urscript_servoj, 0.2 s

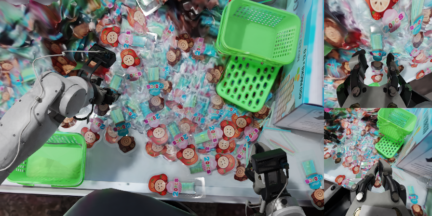R joints -109 -58 84 -117 -68 -15 18, 377 -165 193, 75 52 -41, 57 -82 0, 0. L joints 82 -63 -72 -92 53 6 -59, 398 253 60, 36 -19 -91, -14 -98 15, 54. Camera 194 6 1129, 20 8 -98, 37 -93 0
servoj([-1.9077, -1.0169, 1.4634, -2.0384, -1.1887, -0.2698, 0.3172]) # right
rq_move(255) # right
servoj([1.4300, -1.0995, -1.2622, -1.5991, 0.9220, 0.1043, -1.0285]) # left
rq_move(141) # left

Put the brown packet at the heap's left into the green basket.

servoj([1.4087, -1.1160, -1.2489, -1.5505, 0.9296, 0.0920, -1.0073]) # left
rq_move(143) # left
